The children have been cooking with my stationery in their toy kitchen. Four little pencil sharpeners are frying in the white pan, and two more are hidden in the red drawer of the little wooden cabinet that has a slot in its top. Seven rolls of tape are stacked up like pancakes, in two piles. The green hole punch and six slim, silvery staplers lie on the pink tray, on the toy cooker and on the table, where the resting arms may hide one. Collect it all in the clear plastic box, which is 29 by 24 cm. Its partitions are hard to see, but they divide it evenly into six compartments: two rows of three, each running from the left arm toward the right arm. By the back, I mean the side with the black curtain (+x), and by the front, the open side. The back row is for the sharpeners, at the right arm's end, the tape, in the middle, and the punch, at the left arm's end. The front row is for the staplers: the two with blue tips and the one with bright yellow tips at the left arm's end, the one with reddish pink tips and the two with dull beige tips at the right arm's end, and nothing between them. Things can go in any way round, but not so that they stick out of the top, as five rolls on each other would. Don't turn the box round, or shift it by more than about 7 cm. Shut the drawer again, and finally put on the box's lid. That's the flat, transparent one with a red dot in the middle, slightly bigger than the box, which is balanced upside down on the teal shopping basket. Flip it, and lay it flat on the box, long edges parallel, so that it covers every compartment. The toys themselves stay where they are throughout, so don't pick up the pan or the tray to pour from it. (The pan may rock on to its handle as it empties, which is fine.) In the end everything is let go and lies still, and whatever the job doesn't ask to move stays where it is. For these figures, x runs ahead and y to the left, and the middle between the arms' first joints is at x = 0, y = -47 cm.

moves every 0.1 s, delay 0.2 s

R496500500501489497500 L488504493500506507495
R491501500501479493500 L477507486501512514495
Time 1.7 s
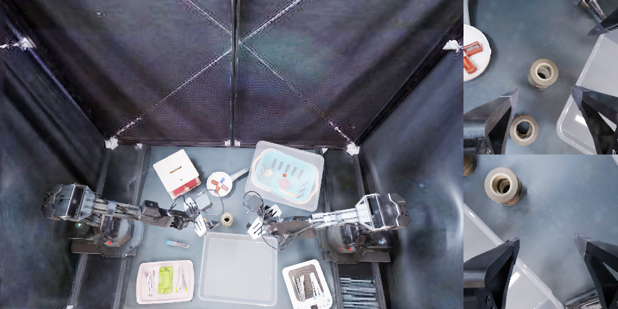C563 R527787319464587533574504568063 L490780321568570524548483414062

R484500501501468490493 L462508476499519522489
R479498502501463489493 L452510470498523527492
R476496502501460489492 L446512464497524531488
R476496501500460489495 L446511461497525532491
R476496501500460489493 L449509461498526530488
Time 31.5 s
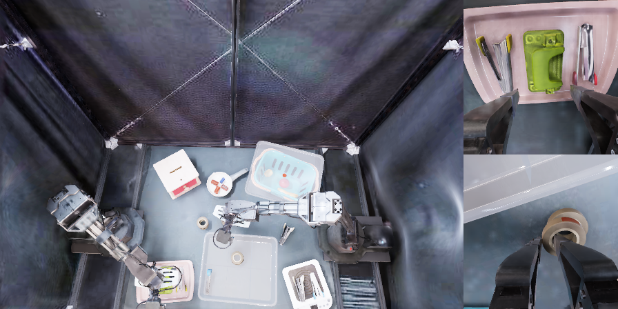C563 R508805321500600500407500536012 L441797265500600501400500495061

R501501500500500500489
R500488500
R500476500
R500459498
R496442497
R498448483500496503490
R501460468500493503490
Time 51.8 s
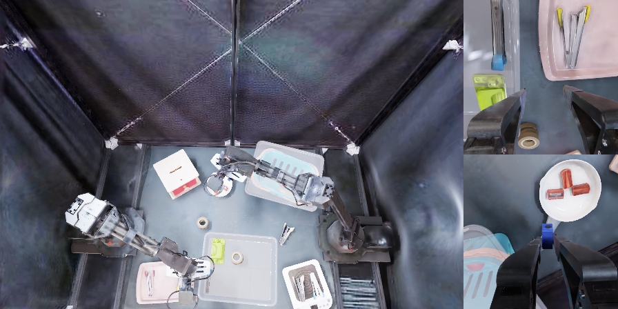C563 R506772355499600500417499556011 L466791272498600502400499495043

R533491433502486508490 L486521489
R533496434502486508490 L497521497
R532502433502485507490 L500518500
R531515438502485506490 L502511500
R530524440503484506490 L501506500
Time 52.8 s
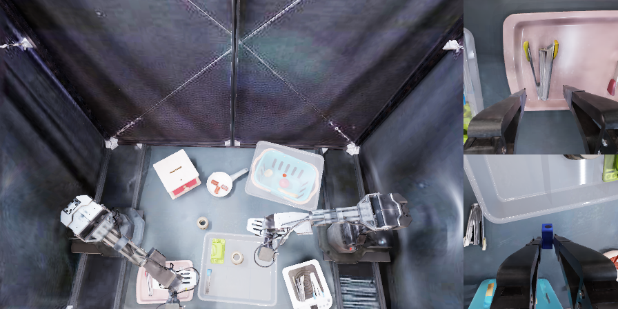C563 R535783304482598502403482516011 L456800264500600501400500492043

R506511482501494502490
R502505490500497502490
R500501494
R498500496
R498499496
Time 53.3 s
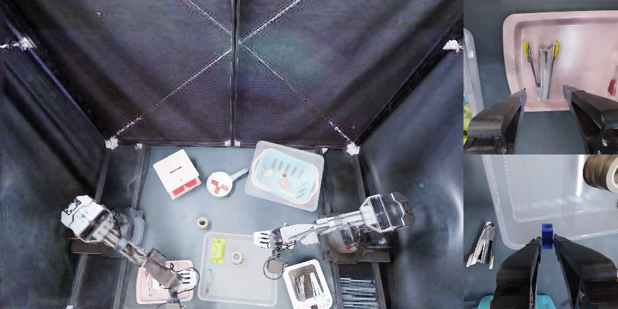C563 R539790297480598502402480508011 L456800264500600502400500492043

R498499496
R499499496
R499499496
R498499497
R498499499
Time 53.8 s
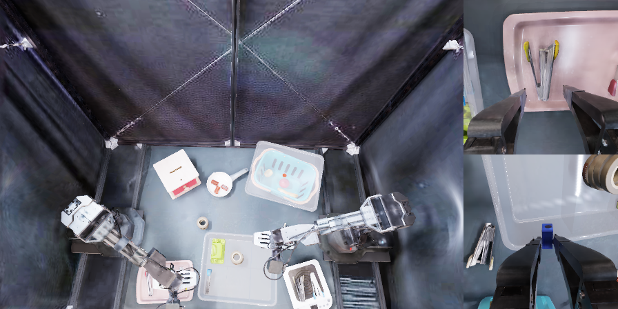C563 R539790296479598502403479508011 L456800264500600502400500492043

R498499499
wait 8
R497510499 L499509500500499501500
R494518498 L499518500500498500500
R493527500 L499522500
R495531502 L499520500
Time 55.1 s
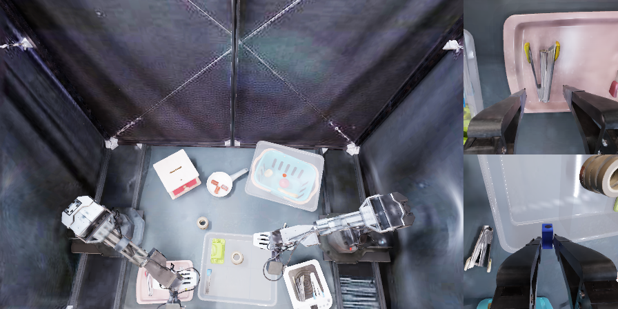C563 R538791295478598501403478508011 L457801264500600501400500492043

R498531504 L499516500
R499529506 L499512500
R501525507 L499508500
R502522507 L498504501
R503518507 L498502501
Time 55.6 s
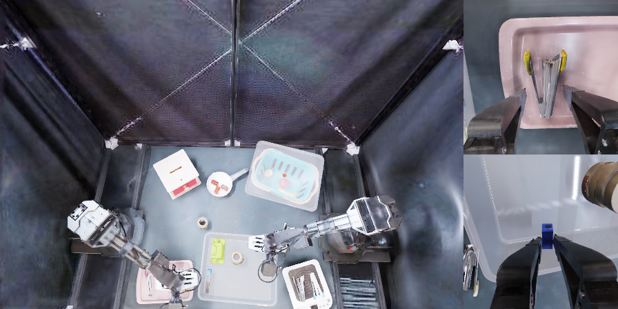C563 R534801294477597501403477507011 L457808264500600501400501491043

R504515507
R504510506 L498501501
R505508506 L498501501
R506506505 L499501500500499501460
R506505505 L499500500500500501460
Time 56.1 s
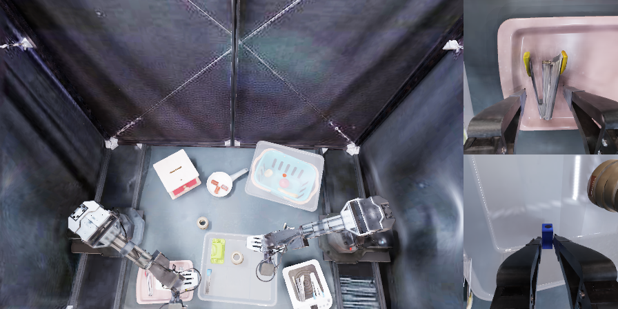C563 R533806295477597501403477507011 L457809264500600501400500491043

R506505505 L499500500500500500471
R506505505 L500500500500500500474
R504504504 L500499500500500500474
R503503502 L500500500500500500474
R501501501501499499514
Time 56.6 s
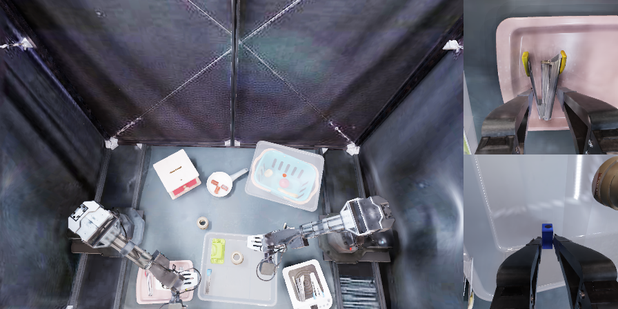C563 R534807296478598501403478508011 L456809264500600501400500490027

R500500500500499499508
R500500500500500499505
hold
hold
R498498500
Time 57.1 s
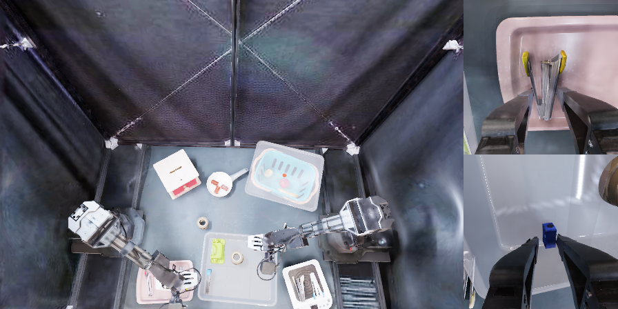C563 R535807296480598501402480506019 L456809264500600501400500490027

R498498500
R498499500 L500486500
L500471500
R501486500 L505453498
R504474500 L511441496498501497490
R506454499 L531453495498504495490
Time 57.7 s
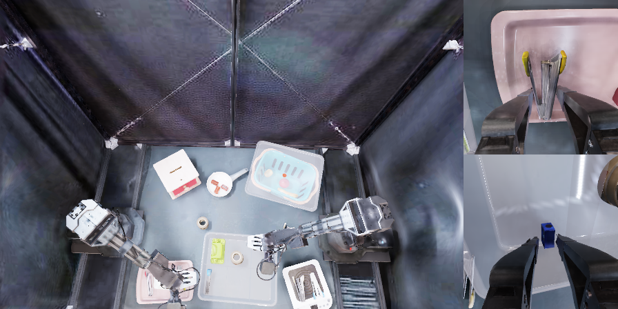C563 R535807296480598502402480507019 L455805265498600503400498490027

R508443498 L548468495498507493490
R504441503499505502500 L563484495499509491490
R499443509498510501500 L569494495500510490490
R485460522495524500500 L562498495500508491490
R474474534494535500500 L553498495499507492490
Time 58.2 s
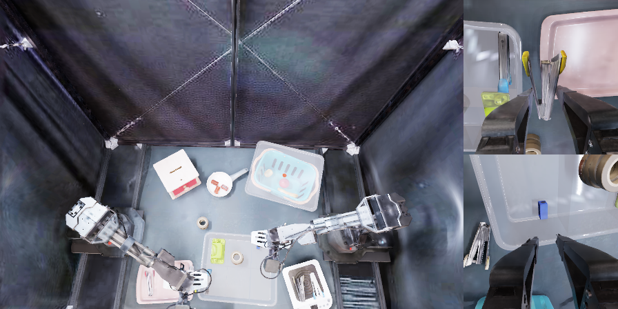C563 R537788298481598502403480511019 L471791263505600502400505499027

R466489542493541499500 L539496495499505494490
R463496543493542498500 L530495496499504495490
R462499543492542498505 L518494497499502497490
R461499543492542498505 L511494498499501497490
R462500544493543499505 L508494498
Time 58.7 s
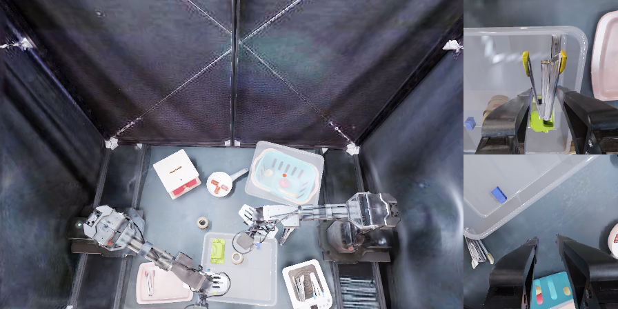C563 R524780313484599503424485564020 L487793262511599501401511508027

R464501545493543499500 L507493498
R467503546494542499500 L506493498
R470505548494542499500 L507493498
R473509550494542499505 L505495499
R476512553495542499505 L503496500
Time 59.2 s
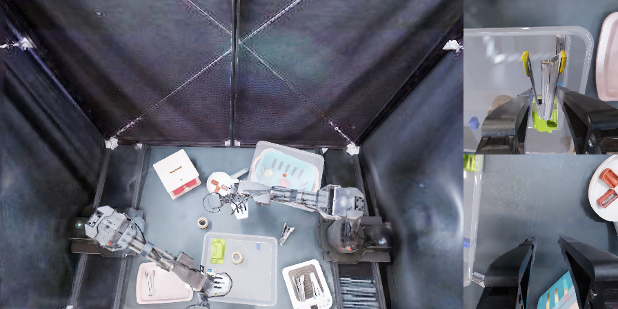C563 R509782333490599502483496598025 L489792262512599501401512508027

R482517552496539499500 L502497499
R486521551497536499500 L501498500
R490524537498526500500
R493524524499516501500
R495518511500507502500
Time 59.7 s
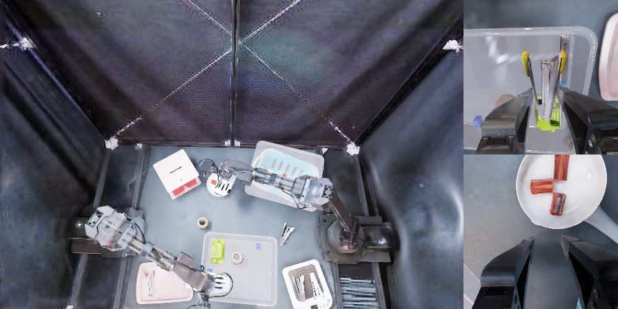C563 R501793356495600500544502590029 L490792262513599501401513508027

R494511503501502503500
R496503501
R498499499
R500496499
R500496498
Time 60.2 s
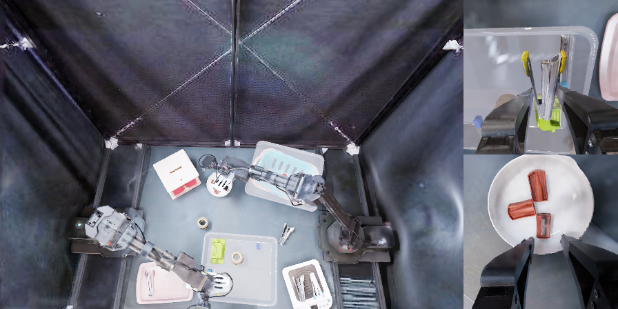C563 R499801361494600500553503585029 L490792262513599501401513508027

R499494499
R499494500
R499494500
R499494500
R499493500
R499494500
R499496500
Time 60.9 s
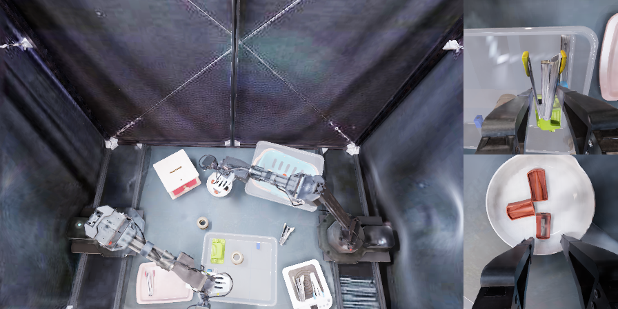C563 R499801360494600500553503584029 L490791262514599500401514508027

hold
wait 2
R498506498500501496500 L501510500
R496514495499502492500 L502519500
R495521496499502493500 L502528500
R496527495499500494500 L502534502
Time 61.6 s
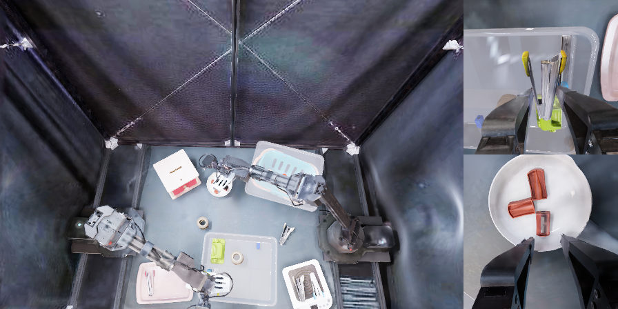C563 R499799361495600500555503584029 L491792261515599500401515508027

R497522498 L502533503
R499520499 L502531504
R499516500 L501527503
R499513500 L500524502
R500511499 L499520502
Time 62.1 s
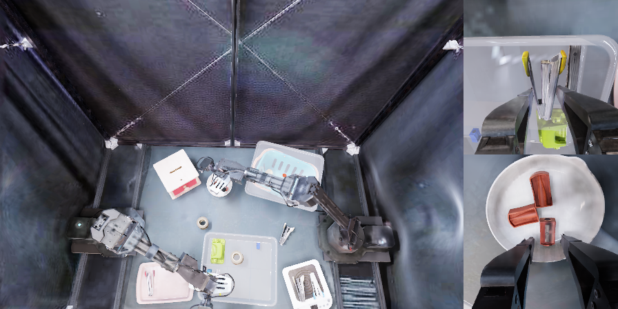C563 R498805360500600500555500583029 L492801261515599499402515508027

R499510499 L498518503
R499510499 L498514503
R499510499 L498511503
R499508499500500499471 L498509503
R499504499500500500471 L498509503
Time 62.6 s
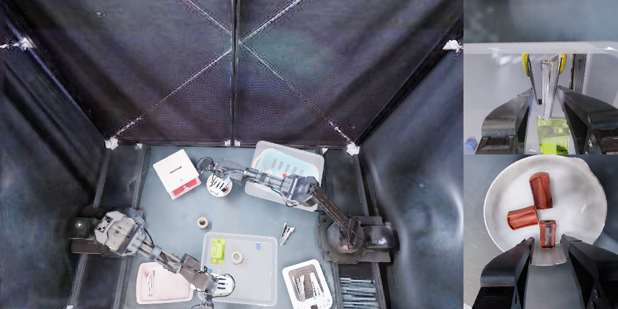C563 R498806360500600500555500583029 L493805261515599499402515509027

R499502500500500500483 L498509503
R500502499500500500483 L498507502
R501502500500500500483 L498504501
R500502499 L499502501500500501514
R501502499 L500501501500500501507
